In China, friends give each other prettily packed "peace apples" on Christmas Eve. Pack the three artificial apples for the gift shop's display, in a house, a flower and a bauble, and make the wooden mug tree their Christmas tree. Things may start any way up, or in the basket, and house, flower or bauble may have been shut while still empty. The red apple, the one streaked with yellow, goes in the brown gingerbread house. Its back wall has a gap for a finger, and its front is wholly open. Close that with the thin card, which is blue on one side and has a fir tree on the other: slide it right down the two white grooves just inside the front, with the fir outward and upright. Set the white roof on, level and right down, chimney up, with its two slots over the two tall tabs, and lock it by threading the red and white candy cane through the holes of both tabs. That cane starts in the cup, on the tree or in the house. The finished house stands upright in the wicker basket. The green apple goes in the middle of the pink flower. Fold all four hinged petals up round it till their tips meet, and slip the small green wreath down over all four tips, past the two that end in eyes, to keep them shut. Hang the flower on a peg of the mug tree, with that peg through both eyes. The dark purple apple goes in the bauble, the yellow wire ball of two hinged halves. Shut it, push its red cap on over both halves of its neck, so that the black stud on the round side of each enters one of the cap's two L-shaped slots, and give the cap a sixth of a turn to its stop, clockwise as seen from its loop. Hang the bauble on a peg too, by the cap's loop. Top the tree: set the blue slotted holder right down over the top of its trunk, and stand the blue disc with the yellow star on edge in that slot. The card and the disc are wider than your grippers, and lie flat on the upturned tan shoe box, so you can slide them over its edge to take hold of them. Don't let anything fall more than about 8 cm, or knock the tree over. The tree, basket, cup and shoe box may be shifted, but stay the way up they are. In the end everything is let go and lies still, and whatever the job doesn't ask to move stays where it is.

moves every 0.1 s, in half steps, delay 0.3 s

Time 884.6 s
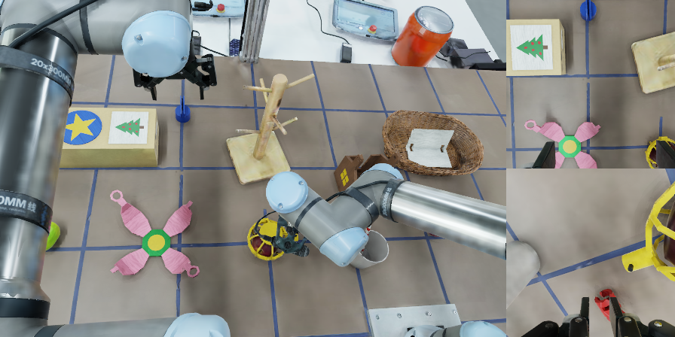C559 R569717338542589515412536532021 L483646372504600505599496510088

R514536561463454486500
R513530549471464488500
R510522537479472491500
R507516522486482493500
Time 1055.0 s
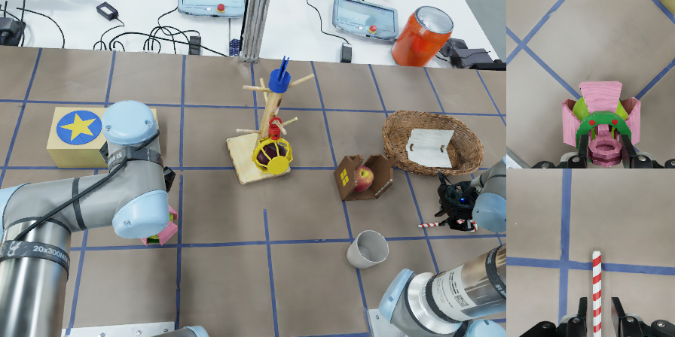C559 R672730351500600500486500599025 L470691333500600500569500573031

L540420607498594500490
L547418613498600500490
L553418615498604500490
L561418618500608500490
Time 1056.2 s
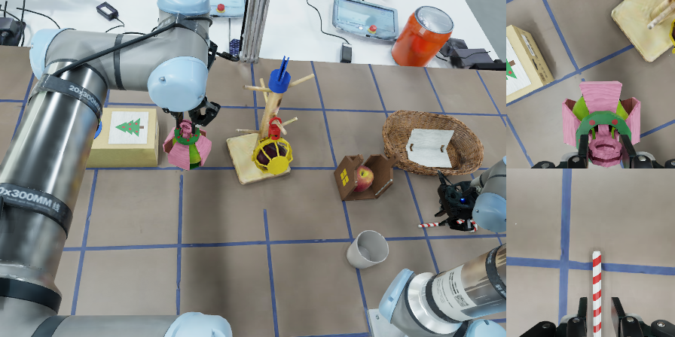C559 R672730351500600500486500599025 L489663372499600500591501458031

L584464575500586500490
L576470565500578500490
L569476556500568500490
L559482546500558500490
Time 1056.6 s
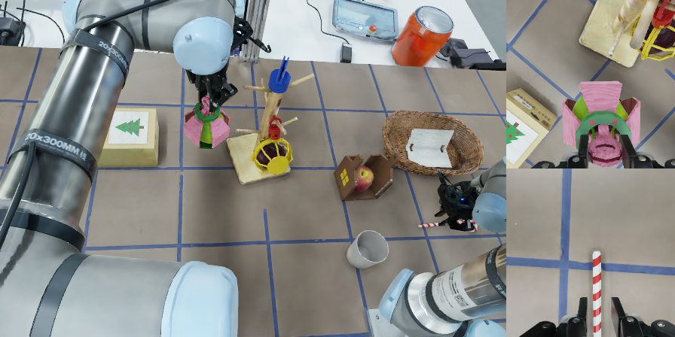C559 R672730351500600500486500599025 L500657383499600500567500425031

L548486535500546500490
L537492526500534500490
L523496515500522500490
L514498509498512500490
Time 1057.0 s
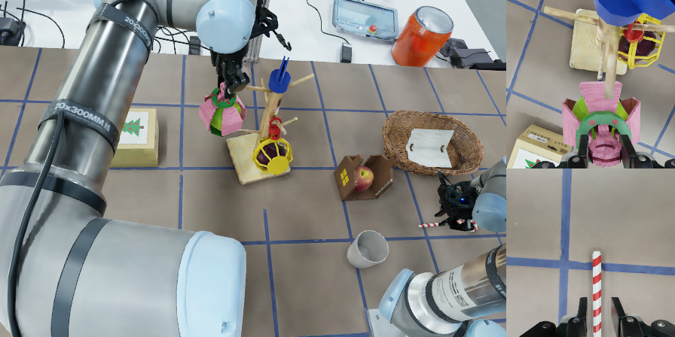C559 R672730351500600500486500599025 L508654389499600500544501410031

L508500504
L504502502
hold
hold
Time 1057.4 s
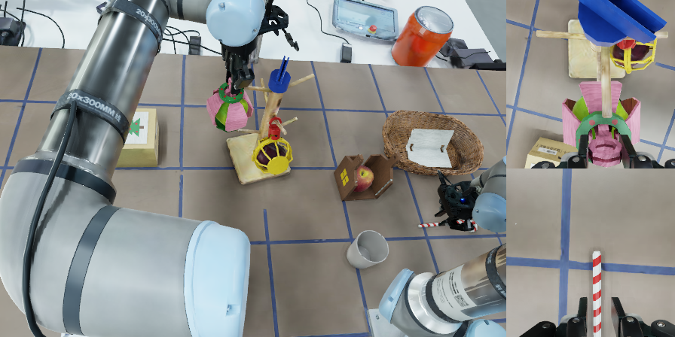C559 R672730351500600500486500599025 L510653391499600500536500407031

hold
hold
hold
hold
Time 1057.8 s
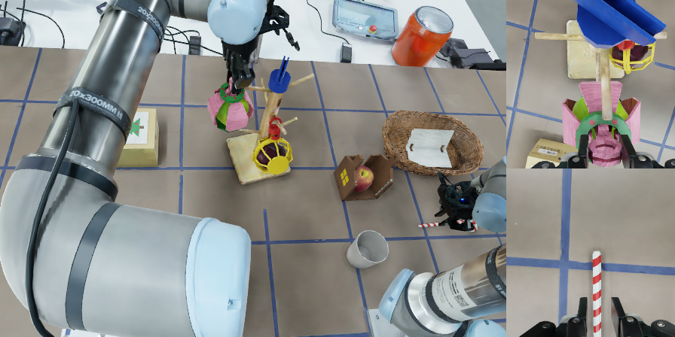C559 R672730351500600500486500599025 L511654391499600499535500406031

hold
L508506502
L520512503
L528516504
L526516504
L518512503
L518510505
L518510505
L522510507
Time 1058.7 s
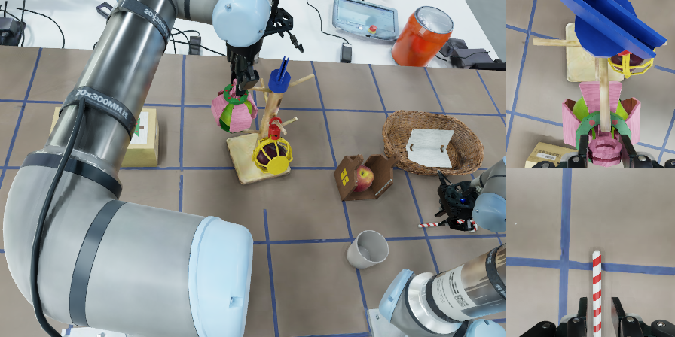C559 R672730351500600500486500599025 L514655392500600500535500406031

L523510509
L523510509
L525510512
L525510512
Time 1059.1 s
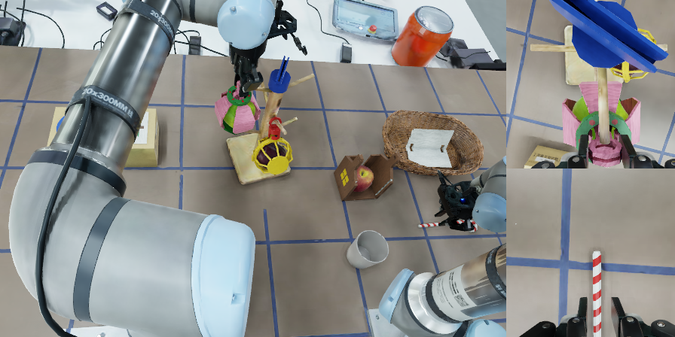C559 R672730351500600500486500599025 L516656392499600499535499406031

L525510512
L525510512
L525510512
L520508507
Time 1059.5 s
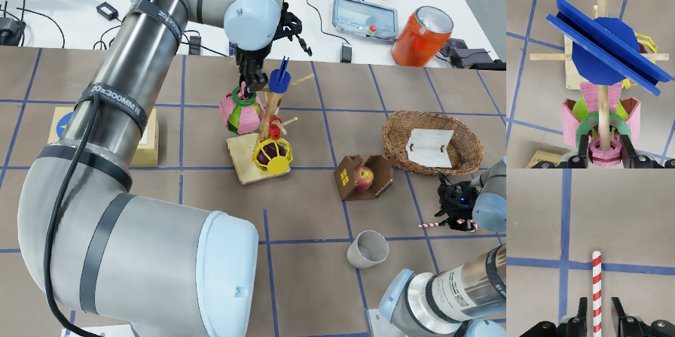C559 R672730351500600500486500599025 L519658393499600499535499406031

L514508505
L508506504502500500518
L504504502502500500518
L502502502502500500518
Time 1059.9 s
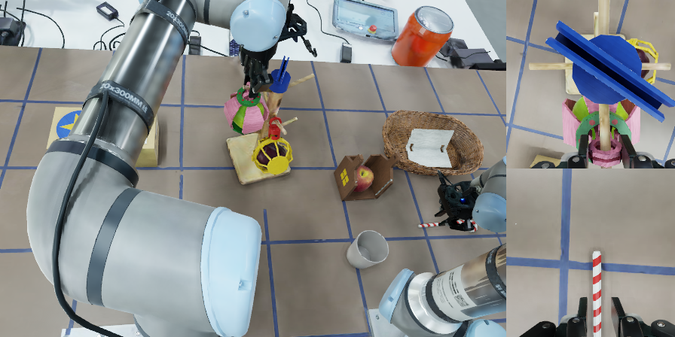C559 R672730351500600500486500599025 L521659394499600499535499406031

L500502500500500500518
L500500500500500500517
hold
hold
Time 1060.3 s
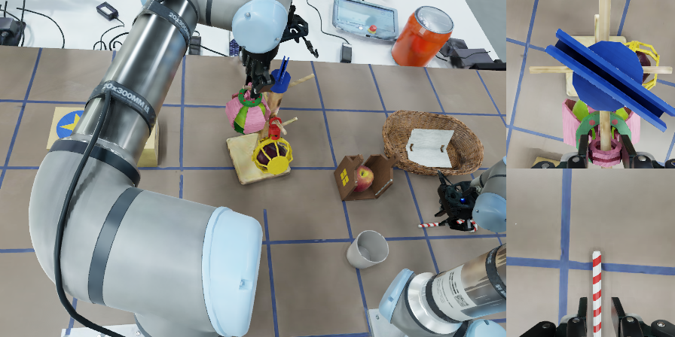C559 R672730351500600500486500599025 L522659395500600500535500406049

hold
hold
hold
hold
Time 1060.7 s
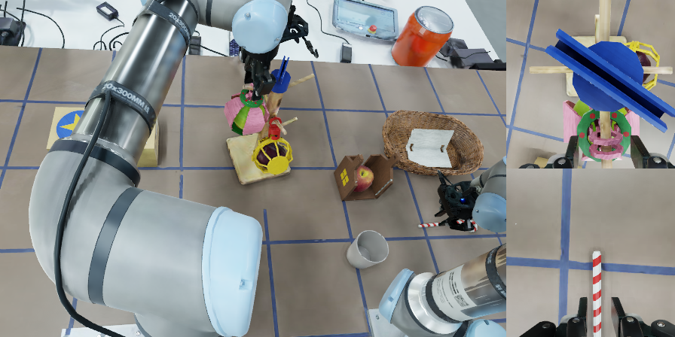C559 R672730351500600500486500599025 L522660395500600500535500406049

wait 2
L500488500
L500476500
L500464500
L500458500
L500454500
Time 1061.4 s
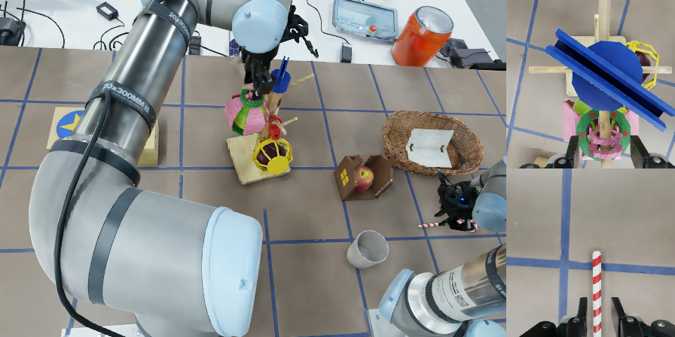C559 R672730351500600500486500599025 L522658395500600500535500406049

L500454500
L500468500
L500480500
L500490502
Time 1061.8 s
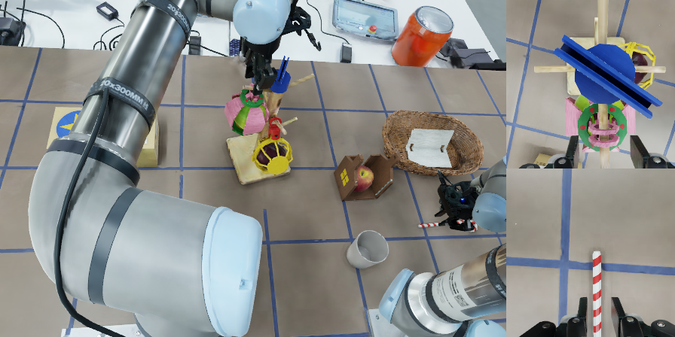C559 R672730351500600500486500599025 L522653394500600500535500406049

L500496502
hold
hold
hold
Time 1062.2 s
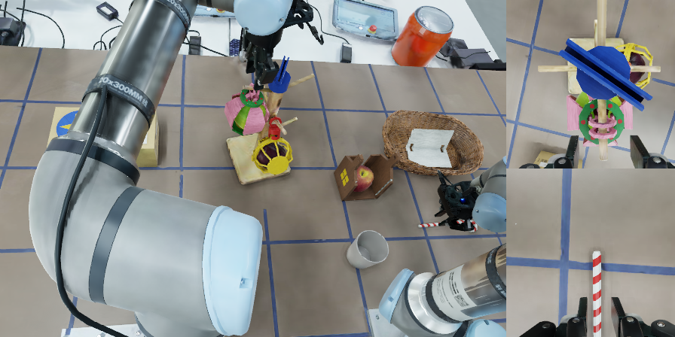C559 R672730351500600500486500599025 L522651395500600500535500406049

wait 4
L450500505498482496500
L357500508494444492500
L311500507495426490500
L333496504495434490500
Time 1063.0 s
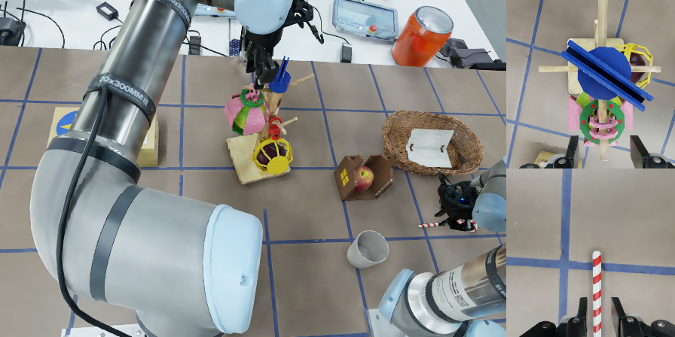C559 R672730351500600500486500599025 L520651395500600499537499407049

L382496499496454492500
L432496498498474496500
L466496498500486498500
L484498497500494498500
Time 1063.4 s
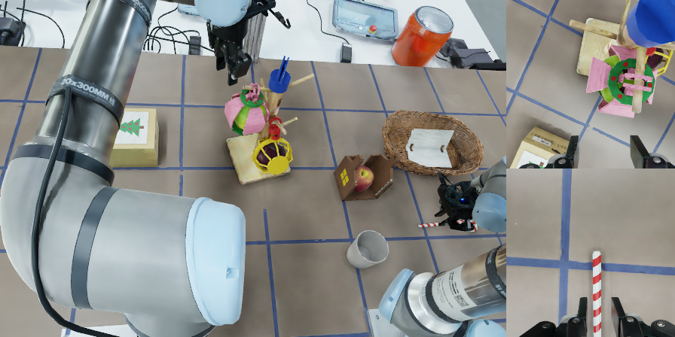C559 R672730351500600500486500599025 L501651396504600498560496420049

L494498498
hold
hold
hold
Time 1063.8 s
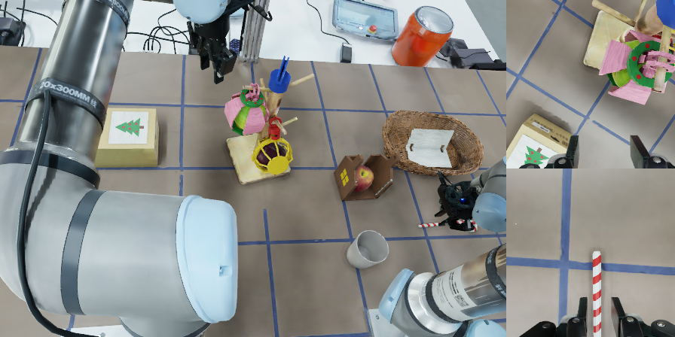C559 R672730351500600500486500599025 L498651396505600497563495423049

hold
L483516509500492500500
L430556530498472498500
L353616553494442494500
L268682566491410489500
L294662554491422489500
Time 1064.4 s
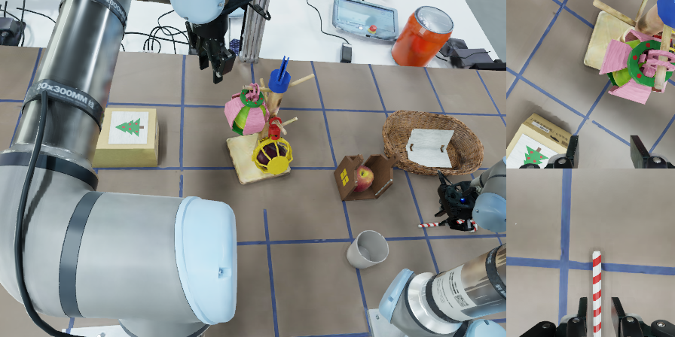C559 R672730351500600500486500599025 L495653397506600498566495425049

L344624535492440492500
L306648521493428490500
L259682502491410487500
L292658498493422488500
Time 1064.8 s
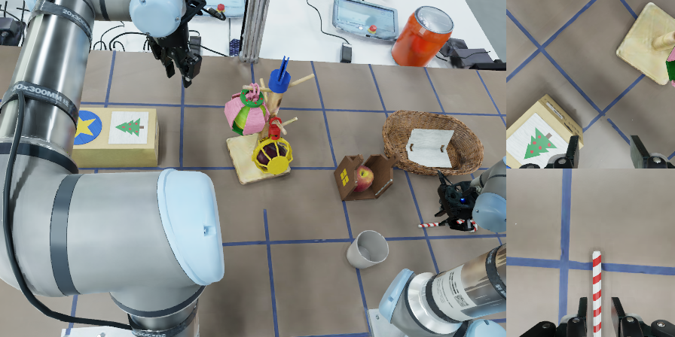C559 R672730351500600500486500599025 L471671404511599497586489450049

L267678476493410486500
L331630474495434490500
L334632462495432490500
L364608462494444492500
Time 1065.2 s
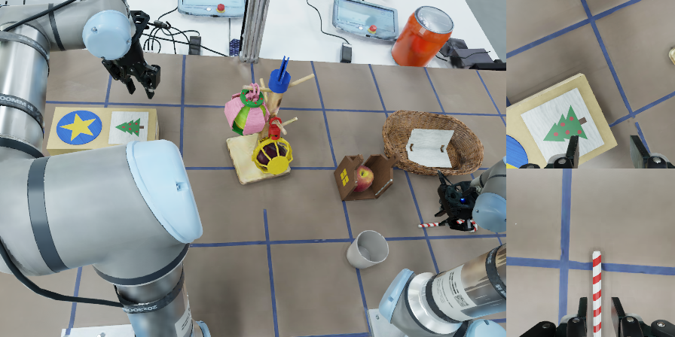C559 R672730351500600500486500599025 L449688404516599499596485477049

L402580470494460494500
L437552478496474496500
L467530488498486498500
L484516493498494498500
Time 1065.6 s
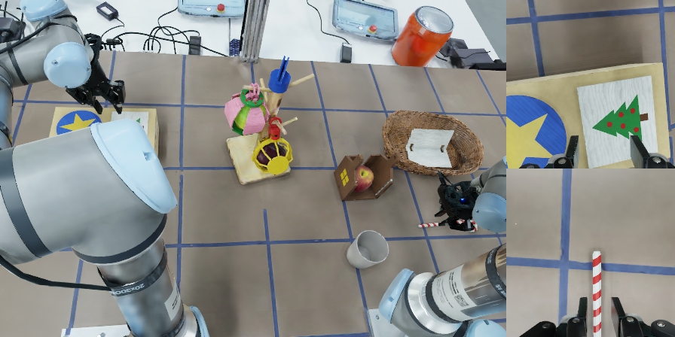C559 R672730351500600500486500599025 L430702400520598502598480504049

L492510498
L496508498
L498506500
hold
